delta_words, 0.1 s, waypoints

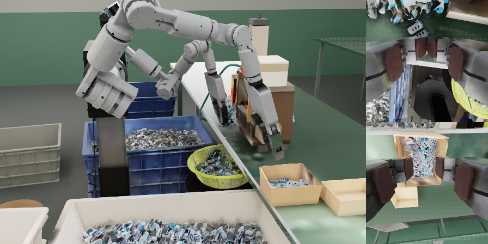R 329 595 1311, 32 94 12, -14 -8 99, 53. L 218 749 2036, 24 97 8, 28 1 -96, 17. Camera 769, 0 34 94, 100 0 0

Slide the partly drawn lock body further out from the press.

R down 1 tipaway 0 close 1 L left 1 down 1 near 10 tipaway 0 open 1
